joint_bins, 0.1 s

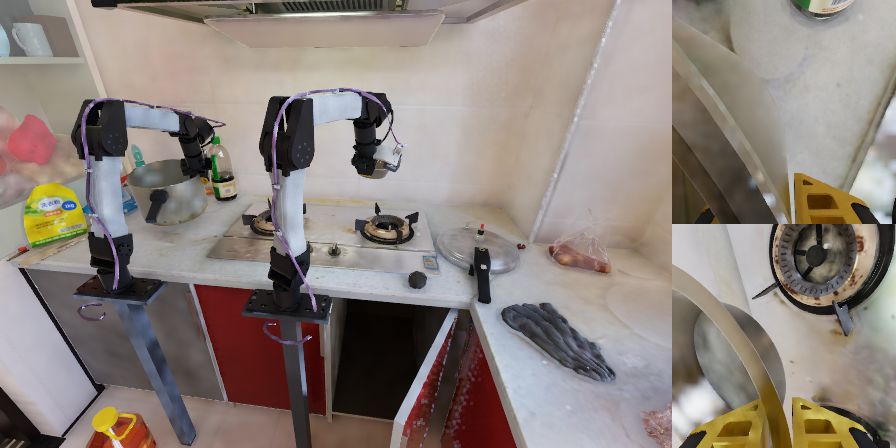R joints -30 94 94 -61 -10 75, 361 -400 245, 50 -8 -86, -84 19 -50, 8. L joints -8 106 91 -54 -12 -29, 428 206 158, 37 16 -91, 40 -92 0, 5. Camera -529 -425 542, 87 12 -48, 14 -99 0

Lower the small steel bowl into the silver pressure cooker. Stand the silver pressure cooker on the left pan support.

128 128 128 128 128 128 0 128 128 128 128 128 128 0
